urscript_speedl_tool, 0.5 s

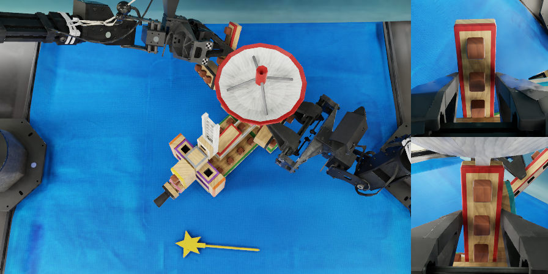R 113 647 255, -80 1 60, 60 -1 80, 31. L 27 663 406, 91 40 8, 33 -59 -74, 31. Camera 791, -2 95 30, 100 2 0

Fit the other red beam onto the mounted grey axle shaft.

speedl(in_tool([0.000, 0.000, 0.000, 0.00, 0.00, 0.00]), a=5) # right
rq_move(255) # right
speedl(in_tool([-0.026, 0.048, 0.015, -0.47, -0.03, 0.55]), a=5) # left
rq_move(255) # left
